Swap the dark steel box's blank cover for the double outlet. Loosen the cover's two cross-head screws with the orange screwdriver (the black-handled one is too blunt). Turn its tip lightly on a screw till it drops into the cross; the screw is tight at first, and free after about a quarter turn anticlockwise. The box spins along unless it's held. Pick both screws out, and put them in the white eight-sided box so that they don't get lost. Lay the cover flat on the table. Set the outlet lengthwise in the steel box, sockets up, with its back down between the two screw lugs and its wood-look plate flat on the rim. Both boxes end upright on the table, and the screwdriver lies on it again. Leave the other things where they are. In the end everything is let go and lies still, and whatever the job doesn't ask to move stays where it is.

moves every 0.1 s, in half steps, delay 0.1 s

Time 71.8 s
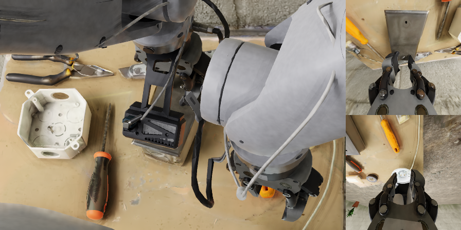C563 R498722328501600498593498464035e546595316 L468735372503600503404502529021e420625329

hold
hold
hold
hold
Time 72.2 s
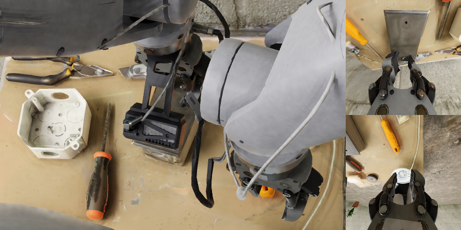C563 R498722328501600498593498464035e546595316 L468736372503600503404502529021e420626329

R500500500500500500540 L500500500502502500478
R500500500500500500540 L500500500502502500478
R500500500500500500536 L498500500500500500489
R500500500500500500517 L496500504500498500495
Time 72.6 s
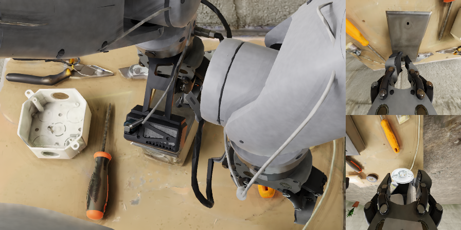C563 R498722328501600498593498464071e546595316 L468736372503600503405502531006e420626329

R500500500500500500507 L498500502500498500495
L500500500500500500495
hold
hold
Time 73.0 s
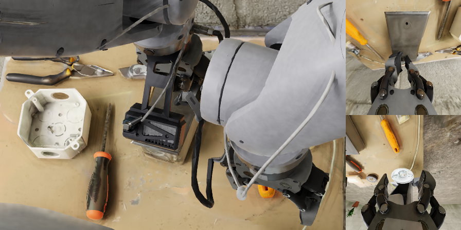C563 R498722328501600498593498464083e546595316 L468736372503600503405502530006e420626329

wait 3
L500496498
L500492496
L500486498
L500480502
Re484488505 L500474504
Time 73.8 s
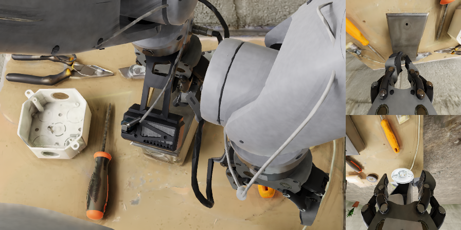C563 R498722328501600498593498464083e546595316 L468734371502600503405501530006e419624330

Re482488506 L500470502
L482478500
L464486497
R495502507 L441494495
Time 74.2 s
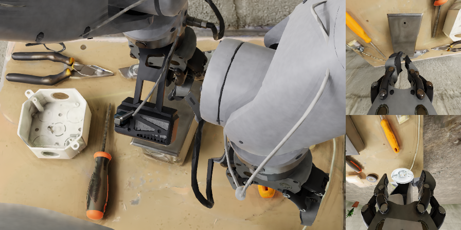C563 R498722328501600498593498464083e544594316 L466730371503600503405502530005e414619332

R487504513 L433494492
R483504518 L427496490
R489504507 L455498494
R478506518 L453502494498500502495
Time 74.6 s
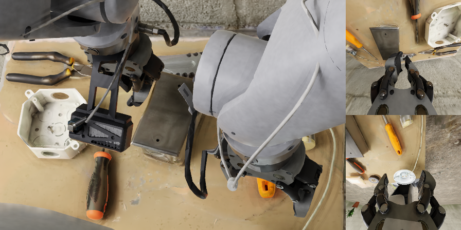C563 R496723331501600498593498464083e542595317 L453729370503600503405502530005e402615335

R465508531e455508516 L441502491
R456508542e447510519 L421506495498500502495
R470506529 L449504496
R467510531 L451504494e458500498
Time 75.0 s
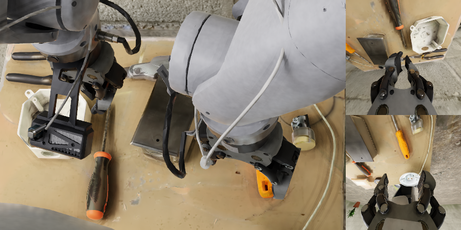C563 R490723338501600498593498464083e536596320 L441730368502600502405501530005e393613336

R455512540 L441504491498500500495e447498495
R446512551 L427508490
R446512551 L449518492
R446514553 L467524495
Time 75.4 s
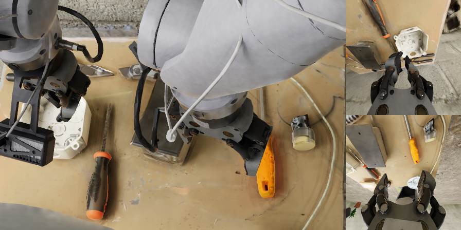C563 R484725345501600498593498464083e529600322 L431731367501600501404501530005e385612335

R446512551e430524508 L478526496
R464508529e448510505 L482518498
R470506525 L492518501
R472508525 L498522500
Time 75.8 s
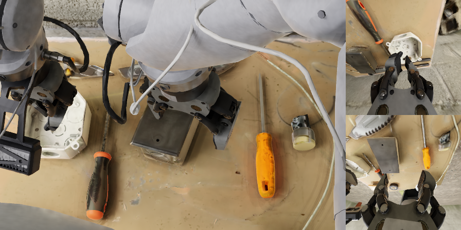C563 R474727355501600498593498464083e518604323 L426735366501600501404501529005e382615334

R470508529 L500524500
R476508522 L502520498
R479506516 L502514500
R481506512 L502512500
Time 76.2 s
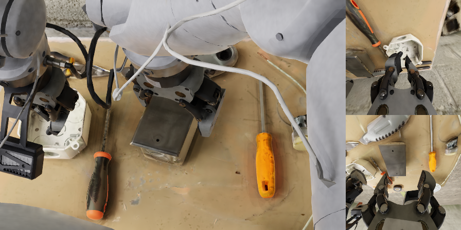C563 R470728360501600498593498464083e513608323 L426739366501600501404501529005e383617334

R485504509 L502510500
R487504509 L502510500
R487504509 L502510500
R485504509 L502510500
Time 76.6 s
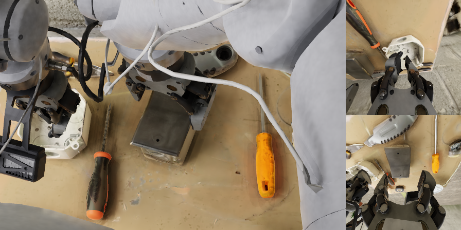C563 R468728362501600498593498464083e510610323 L426741366501600501404501529005e384619334

R487504507 L502510500
R490502503 L502506500
R496502500
R496502498
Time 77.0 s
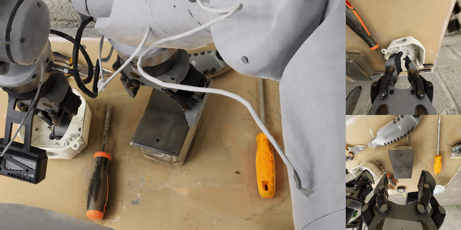C563 R466729363501600498593498464083e508611323 L426743366501600501404501529005e385620334

R496502498
R496502498
R496500498
hold
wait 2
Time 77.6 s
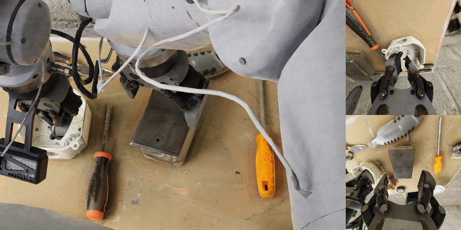C563 R466729363501600498593498464083e508612322 L426743366501600501404501530005e385620334

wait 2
R498512500 L500500500498500500514
R494526503500496500500 L500500500498500500511
R496538500 L500484500500500500508
R498544498 L500466500
R500532498 L495456494
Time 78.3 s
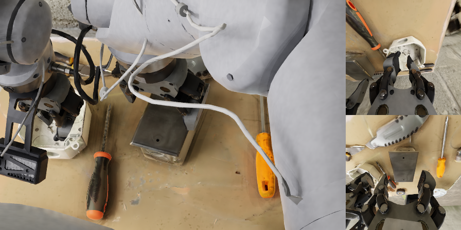C563 R465734364501600498594498466083e506615322 L426741365501600500405501530015e384619334

R500516498 L495460488
R498506500 L496468482
R500506500 L497472488
R500506500 L497482494
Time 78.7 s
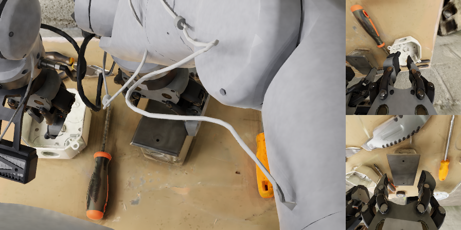C563 R465737364501600498594498466083e505619321 L425735363501600500405501530015e381613334

L497492494
L495498488
L495498486
L495496486
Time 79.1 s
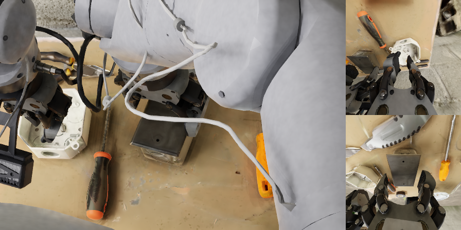C563 R465737364501600498594498466083e504619321 L425733361501600501405501530015e378612334

L495496486
L495498486
L495498492
L496498498
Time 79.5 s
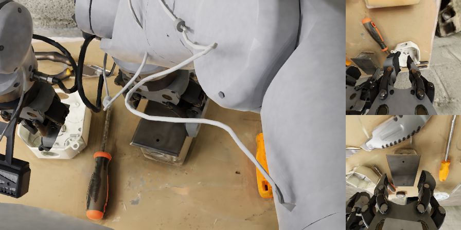C563 R465737364501600498594498466083e504619321 L424733358502600501405501530015e377611333

hold
hold
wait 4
R500500500500500500460 L500500496500494498540
R500500500500500500460 L499500494500490496540
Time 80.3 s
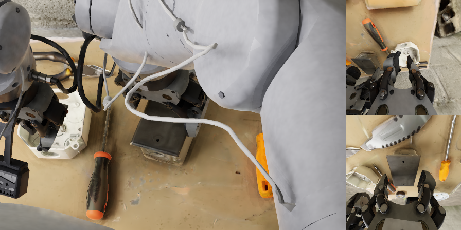C563 R465737364501600498594498466077e504619321 L424732358502600500404501529021e376611333

R500500500500500500460 L499498484499480494540
R500500500500500500460 L498496476501470492535
R500492500500500500460 L497498470499466488524
R500486500500500500460 L499498468499464488511
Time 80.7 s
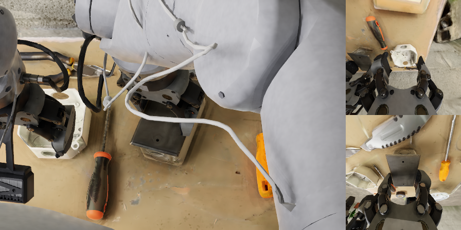C563 R465737364501600498594498466063e505619321 L423732355506600502401505513076e370613331

R501474488500496500490 L497498470499462490500
R500464480500494500490 L499496466497464488500
R500470456500488500490 L497498470495466490500e466508479
R499478440502482500490 L498498474495468492500e476504484
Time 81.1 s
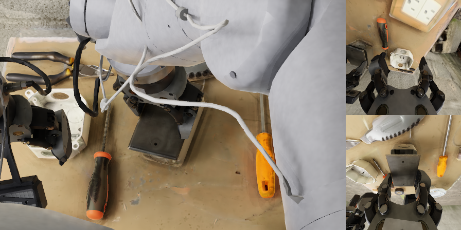C563 R465733360502600498595498469063e507614322 L423731348512599503402512485082e360617325

R498488438498484500490e531474505 L498498482497478494500
R499492440498488500490e530486503 L498500482498480496500
R500498436500490500490 L498500480498476496500
R497502422498490500490 L500500478497476494500e487498491
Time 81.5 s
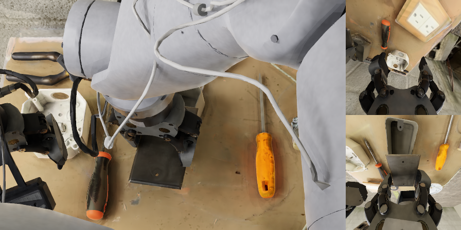C563 R465732348502600499598497480063e512609323 L423731345515599504407515467082e356618322

R498500452498494500490 L499500486498486496500e498486502
R498510456 L497500488498484500500
R499520448 L499500484496476498500
R498522436 L500500478494478497500
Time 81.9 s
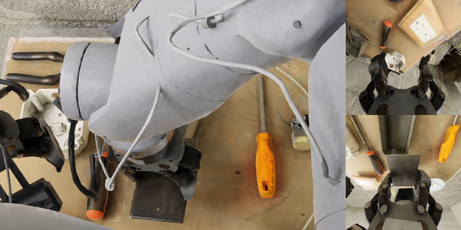C563 R464733338503600499599497483063e513608323 L422731341516599504413516454082e354618321

R498538452 L496502478496472498500e491498493
R500554472 L498502476494466499500e492498495
R502542482 L496502480496480500500
R501532490 L496502482496478500500
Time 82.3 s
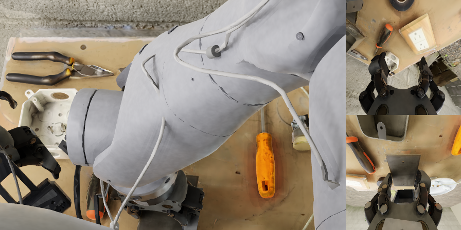C563 R464741329502600498599497483063e513614323 L422731337516599503424514437082e352619319

R498532502 L498502476494468501500
R500528500 L496504472492464503500
R500516498 L495504470492464503500
R500506500 L498504472492464503500
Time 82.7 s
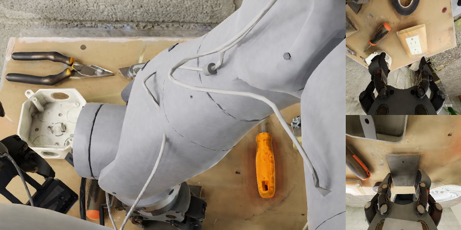C563 R464747329502600498599497483063e512619322 L421732332513599502440510420082e350621317

L498504474492470505500
L498502482496478502500
L501502486498482502500
L499504486496482504500
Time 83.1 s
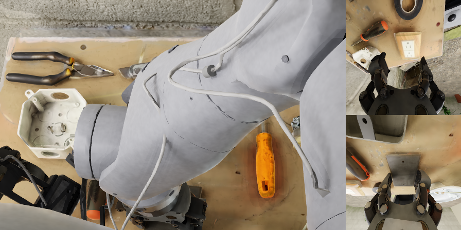C563 R464747329502600498599497483063e512619322 L421732328511599501458505410082e350623316

L499504486496482504500
L503502488498486502500
L503502488498488500500
L503502490498488500500
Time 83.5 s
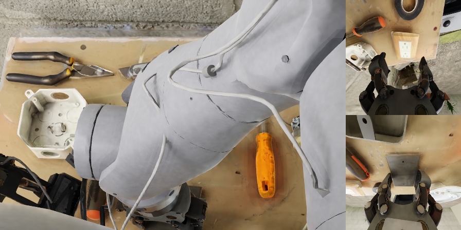C563 R464747329502600498599497483063e512619322 L420733326508600500468502405082e350624315

L499500494498492502500
hold
hold
L504500502
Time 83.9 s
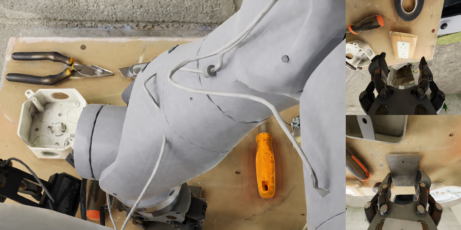C563 R464747329502600498599497483063e512619322 L420733325507600499473501404082e350624315

L504500502
hold
hold
hold
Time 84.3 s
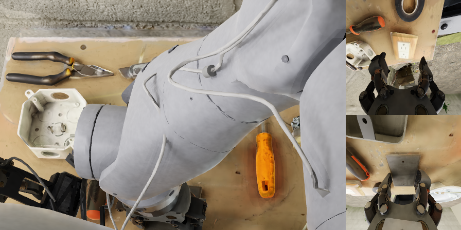C563 R464747329502600498599497483063e512619322 L420733325507600499473501404082e350625315

R500500500500500500522
R500500500500500500522
R500500500500500500518
hold
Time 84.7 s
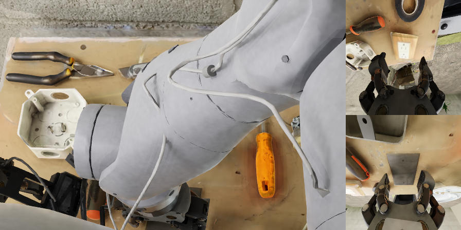C563 R464747329502600498599497483081e512619322 L420733325507600499473501404082e350625315

hold
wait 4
R500490500
R500482500
R502460500
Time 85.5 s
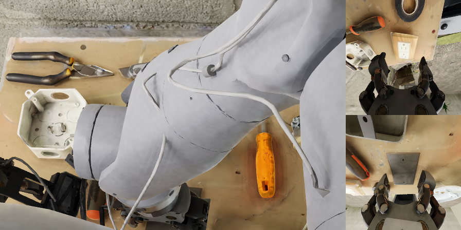C563 R464746329502600498599497483082e512618322 L420733325507600499473501404082e350625315

R508444501
R528440500 L500512498
R548444498 L498522496
R538464499 L498518496
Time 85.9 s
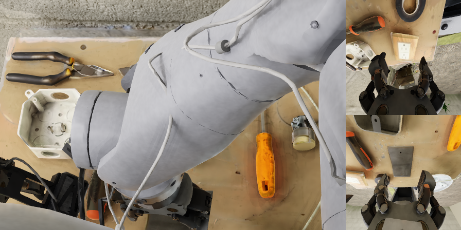C563 R466738328502600498599497484082e516611323 L420734325507600499473501404082e350625315

R544474498 L498524496
R559474491 L500536498
R570474492 L497540494
R568472494 L497532494
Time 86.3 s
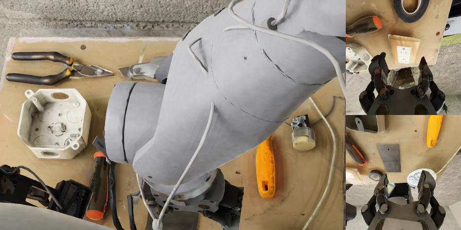C563 R477731326502600498599498484082e525603322 L420740325507600500473501404082e352628316

R570472492 L500524498
R567472490 L500522498
R569472490 L498516498
R569472490 L498510498
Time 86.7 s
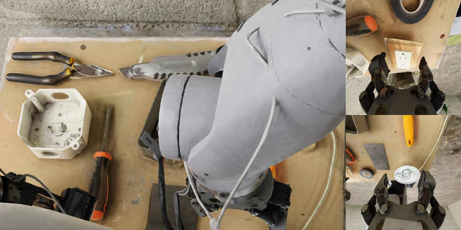C563 R490726324502600498599498484082e534596320 L420745324507600499473501404082e354630316

R568474492 L500508500
R540484494e541484482 L500504500
R532486495e537490483
R532484493
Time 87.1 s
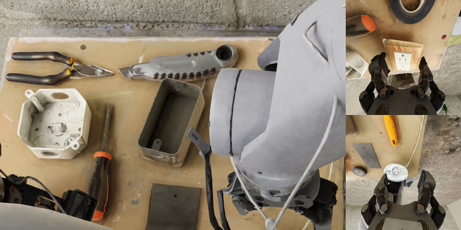C563 R500723323503600498599497484082e542591316 L420746325507600499473501404082e354631316

R536484493
R530486497
R524490496
R518492496
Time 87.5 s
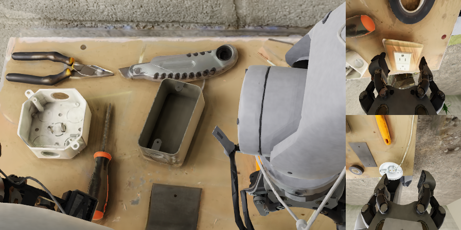C563 R506720322502600498599497483082e547588313 L420746324507600499473501404082e354631316

R516492497
R514492497
R514492499
R514492497
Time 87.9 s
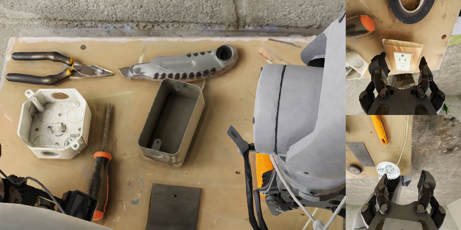C563 R509719321502600498599497483082e549586312 L420746324507600499473501404082e354631316

R512494499
R506496497
hold
hold
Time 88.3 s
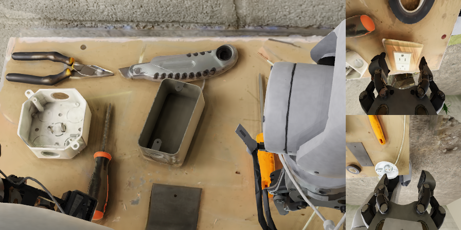C563 R511718321502600498599497483082e550585311 L420746324507600499473501404082e354631316

hold
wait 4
L500500500500502500460
L500500500500502500460
L500500500500500500460
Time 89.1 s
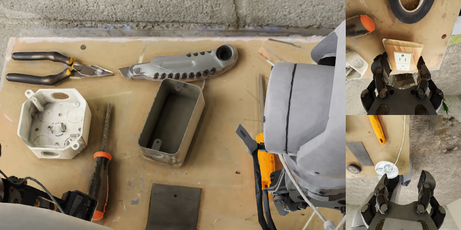C563 R511718321502600498599497483082e550585311 L420746324507600499472501404072e354631316

L500500500500500500460
L500500500500500500460
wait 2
L500490500
L500480500
